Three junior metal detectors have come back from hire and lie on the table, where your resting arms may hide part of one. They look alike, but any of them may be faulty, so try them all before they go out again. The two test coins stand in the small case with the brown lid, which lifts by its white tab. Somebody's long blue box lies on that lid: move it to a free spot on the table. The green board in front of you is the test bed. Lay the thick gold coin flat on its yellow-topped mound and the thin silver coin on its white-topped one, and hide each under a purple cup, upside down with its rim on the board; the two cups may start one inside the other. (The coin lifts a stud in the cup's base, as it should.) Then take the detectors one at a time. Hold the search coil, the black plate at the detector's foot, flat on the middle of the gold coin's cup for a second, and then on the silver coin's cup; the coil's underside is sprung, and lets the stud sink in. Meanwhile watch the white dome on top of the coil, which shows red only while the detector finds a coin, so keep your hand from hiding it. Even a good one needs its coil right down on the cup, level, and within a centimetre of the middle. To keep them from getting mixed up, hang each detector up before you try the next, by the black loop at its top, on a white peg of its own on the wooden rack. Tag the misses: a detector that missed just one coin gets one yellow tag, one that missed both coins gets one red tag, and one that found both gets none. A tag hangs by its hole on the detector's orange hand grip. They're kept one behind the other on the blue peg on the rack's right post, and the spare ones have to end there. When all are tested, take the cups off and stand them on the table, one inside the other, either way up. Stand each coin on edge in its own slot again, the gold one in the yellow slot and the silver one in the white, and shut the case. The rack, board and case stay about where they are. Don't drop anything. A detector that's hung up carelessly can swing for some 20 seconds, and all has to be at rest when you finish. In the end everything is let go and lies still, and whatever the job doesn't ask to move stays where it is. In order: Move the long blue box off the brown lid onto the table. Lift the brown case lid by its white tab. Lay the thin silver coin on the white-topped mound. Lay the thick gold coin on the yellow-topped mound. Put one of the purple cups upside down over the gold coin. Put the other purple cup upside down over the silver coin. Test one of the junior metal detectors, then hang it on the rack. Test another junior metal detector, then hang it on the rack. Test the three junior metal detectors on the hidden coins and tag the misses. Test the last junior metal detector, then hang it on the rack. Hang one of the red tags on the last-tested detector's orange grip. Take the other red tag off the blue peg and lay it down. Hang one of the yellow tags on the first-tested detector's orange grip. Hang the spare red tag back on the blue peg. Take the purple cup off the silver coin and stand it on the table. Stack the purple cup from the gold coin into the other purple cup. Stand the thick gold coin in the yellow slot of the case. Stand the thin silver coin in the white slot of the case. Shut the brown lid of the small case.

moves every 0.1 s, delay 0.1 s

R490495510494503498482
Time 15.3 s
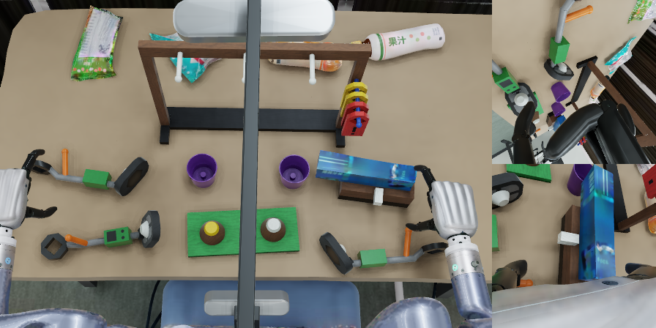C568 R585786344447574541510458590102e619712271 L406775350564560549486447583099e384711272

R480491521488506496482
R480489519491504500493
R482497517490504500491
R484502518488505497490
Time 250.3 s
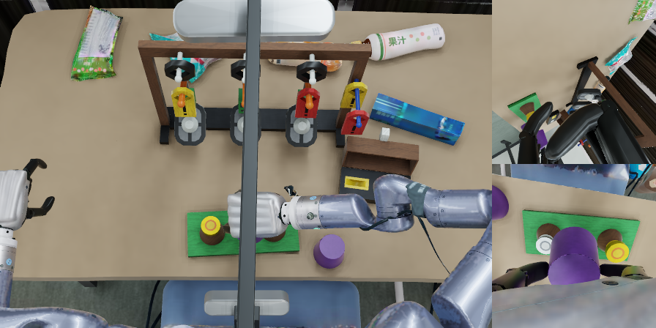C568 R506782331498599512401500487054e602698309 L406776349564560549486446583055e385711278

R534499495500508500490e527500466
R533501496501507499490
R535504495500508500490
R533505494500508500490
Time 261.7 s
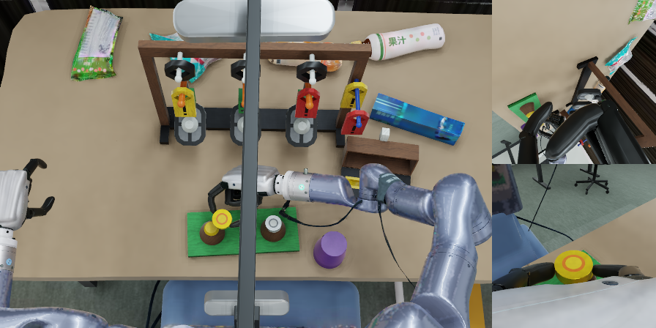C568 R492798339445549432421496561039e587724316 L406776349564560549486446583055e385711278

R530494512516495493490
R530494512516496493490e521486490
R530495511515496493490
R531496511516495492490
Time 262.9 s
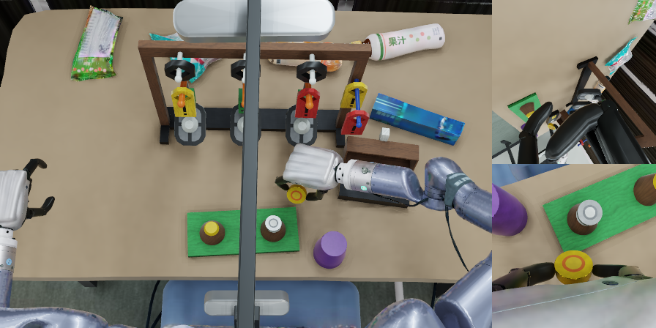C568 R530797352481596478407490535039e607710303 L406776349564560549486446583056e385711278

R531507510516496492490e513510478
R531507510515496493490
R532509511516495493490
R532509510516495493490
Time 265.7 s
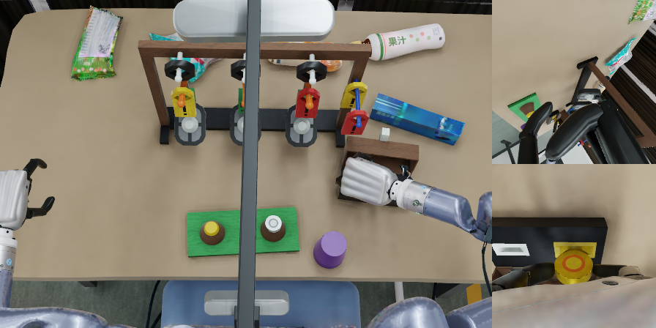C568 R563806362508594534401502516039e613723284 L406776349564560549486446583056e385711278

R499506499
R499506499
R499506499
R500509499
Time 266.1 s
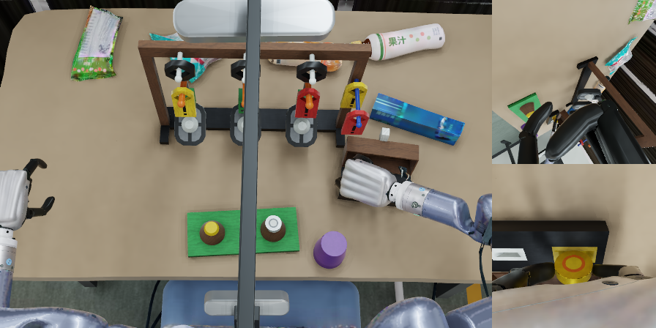C568 R563808362507594535401502516039e613725285 L406776349564560549486446583056e385711278

R500511499
R499506499
R499502499
hold
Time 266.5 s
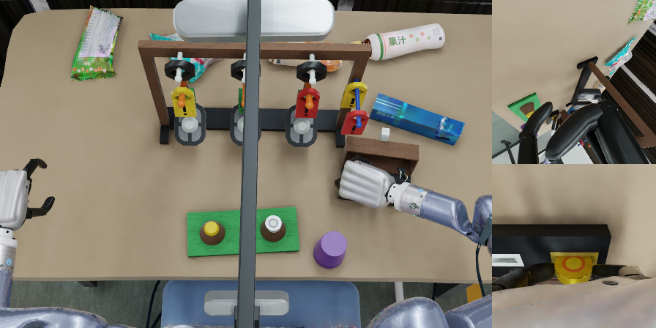C568 R563811363507594534401502516039e612727285 L406776349564560549486446583056e385711278

hold
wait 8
R500501499499500500524
R500501499499500500524
R500500499500500500514
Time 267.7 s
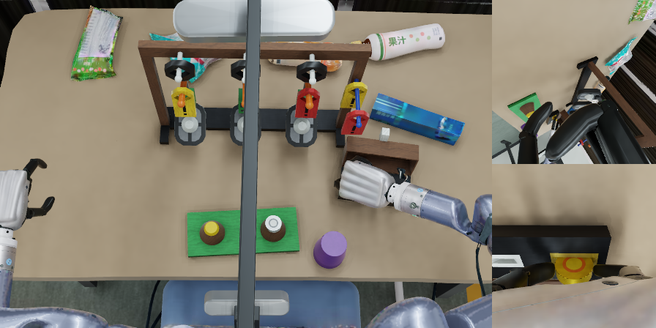C568 R563811362508594533401502515046e612726286 L406776349564560549486446583056e385711278

R500498503
R500498503
R501499502
hold
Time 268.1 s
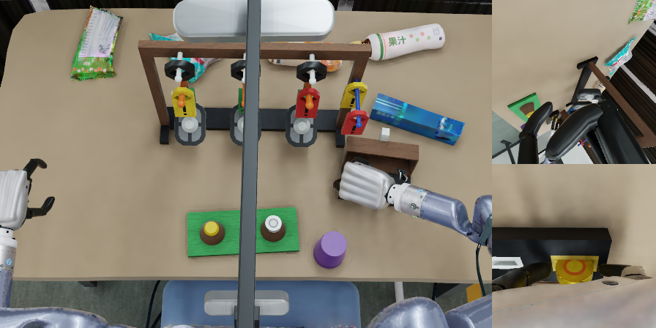C568 R563811362508594533401503515052e612726285 L406776349564560549486446583056e385711278

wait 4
R497488495499500500500
R495475490497501501500
R494479487491503504500
R493489487486505506500
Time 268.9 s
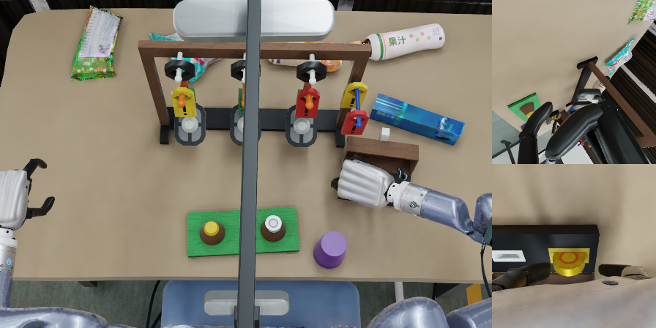C568 R560805360505595530401500517052e614721284 L406776349564560549486446583056e385711278

R490493488485506506500
R489492488485506507500
R489492488485505507500
R489492488485505507500
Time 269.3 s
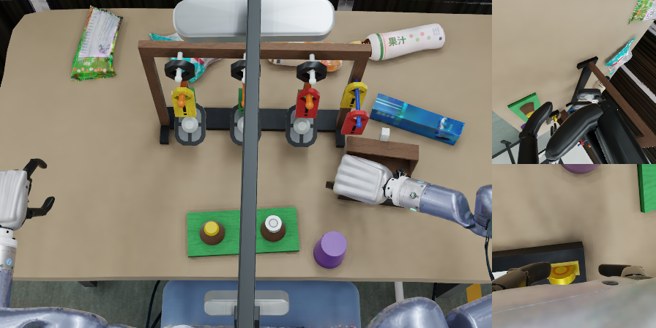C568 R556801355497600508404495526052e615715287 L406776349564560549486446583056e385711278

R488493489485505507500
R488494489485505507500
R487495490485505507500
R486497490485505507500
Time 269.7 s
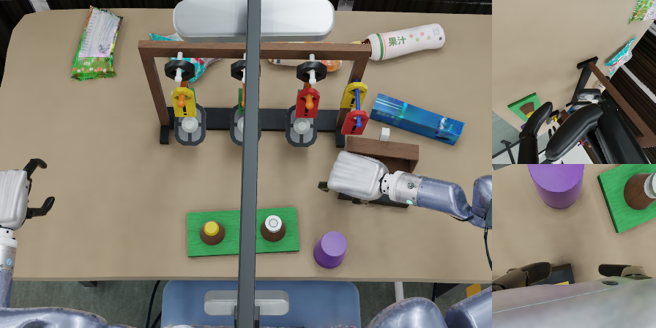C568 R551798350485598486407491536052e614711291 L406776349564560549486446583056e385711278

R486498491485505507500
R485498492484505508500
R483500493484504508500
R482501493485504507500
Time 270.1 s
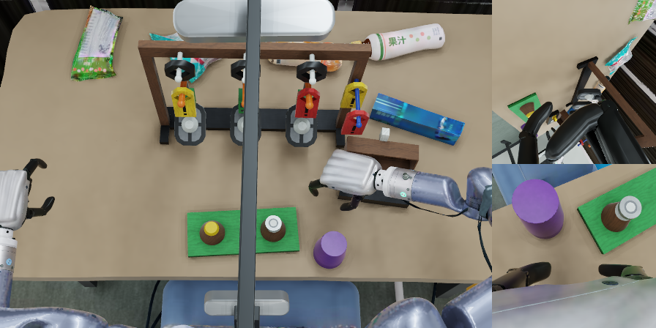C568 R544797347472590466411489545052e612710296 L406776349564560549486446583056e385711278

R482502494484504507500e491511510
R481503495484505508500e490514510
R481504496486504508500
R480504495484504508500
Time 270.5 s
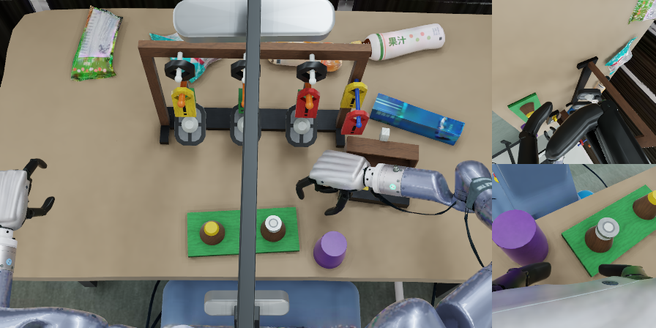C568 R537797345459576450416491554052e608715301 L406776349564560549486446583056e385711278

R480505495484504507500
R479504495485504508500
R488503496491502505500
R490503497492502504500
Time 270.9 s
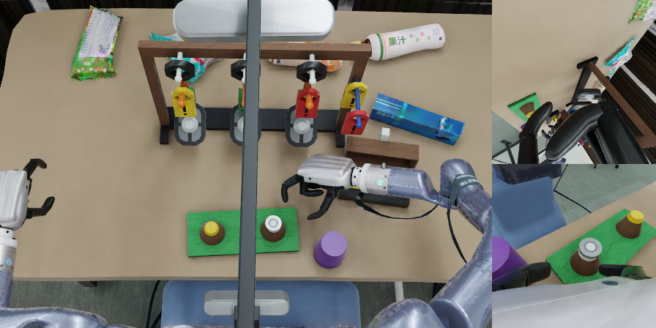C568 R529798344448559438420494560052e602720305 L406776349564560549486446583056e385711278

R488503498490503504500
R487503496490502504500
R493502497495501503500
R495502498496501502500
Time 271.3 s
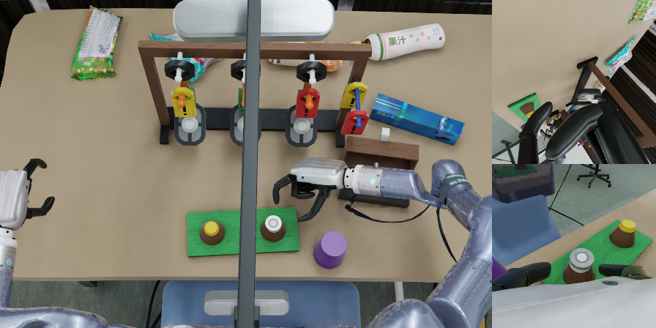C568 R524799343443548433423497564052e598724307 L406776349564560549486446583056e385711278

R495502498495502502500
R494502498495501502500
R494502497494501502500
R494502497494501503500
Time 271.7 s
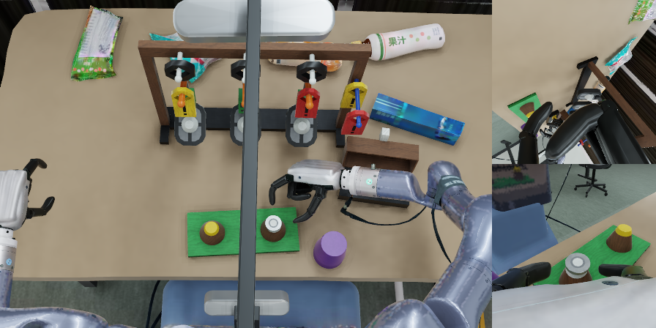C568 R522799342440542432424498566052e596726308 L406776349564560549486446583056e385711278

R494502497495501503500
R496502498497501501500
R498501499
hold
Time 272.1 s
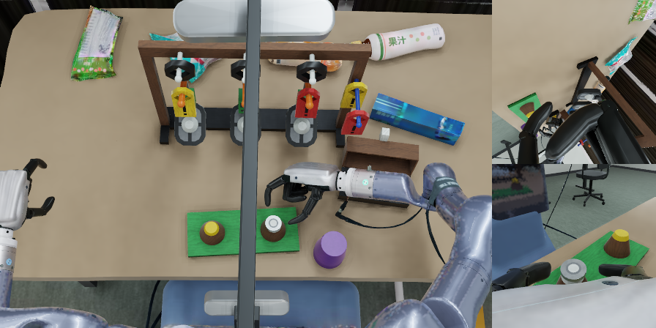C568 R520800342438536431425500567052e594729308 L406776349564560549486446583056e385711278

hold
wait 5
R498505497
R496509495
R496510494
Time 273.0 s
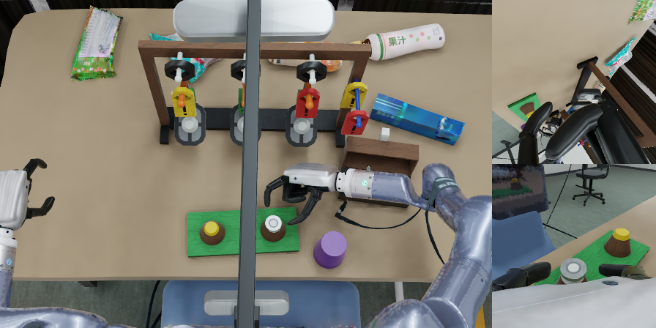C568 R519801341438536431426500567052e594729308 L406776349564560549486446583056e385711278

R498507497
R499506498
R498506497
R498506496
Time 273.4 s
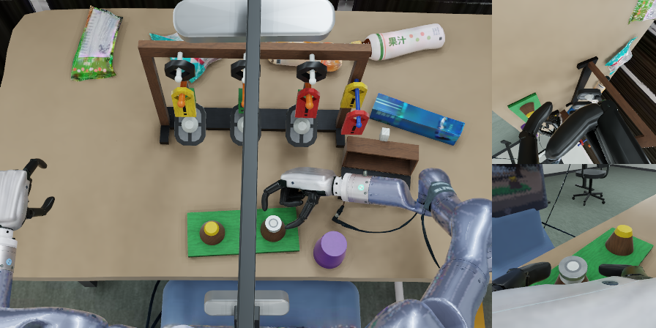C568 R518804340438536431426500567052e593731307 L406776349564560549486446583056e385711278

R498507496
R498507496
R498505496
R499503498500500500462
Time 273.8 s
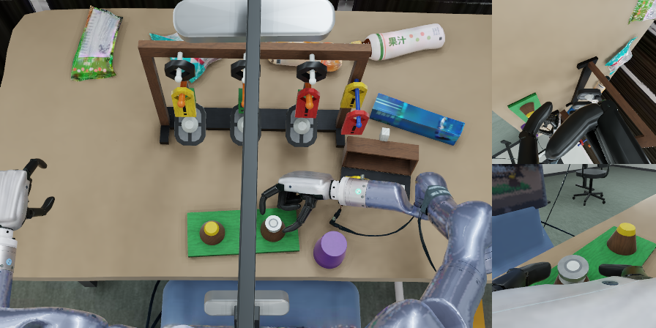C568 R517806339438536430426500567052e592733307 L406776349564560549486446583056e385711278

R500502499500500500462
R501502499500500500484
R500501499500500500490
R500501499500500500489
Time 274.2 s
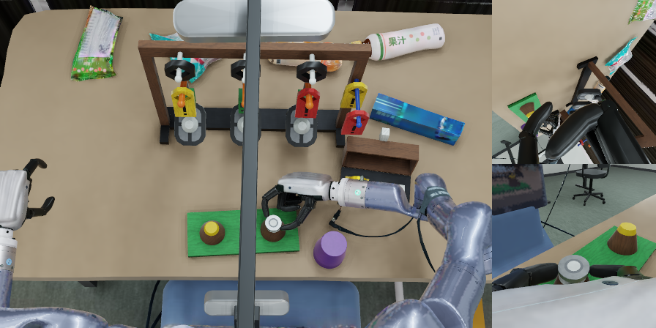C568 R517806339438536430426500567032e592733307 L406776349564560549486446583056e385711278

R501501500500500500489
hold
hold
hold
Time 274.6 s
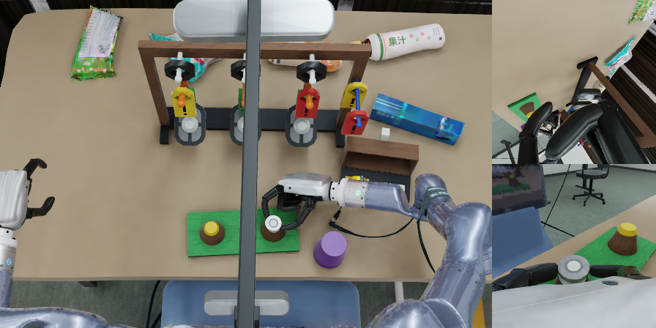C568 R517806339438536430426500567032e592733307 L406776349564560549486446583056e385711278

hold
R503489501501499499490
R505477501503499498490
R514479505509497497490
R521489508514496495490
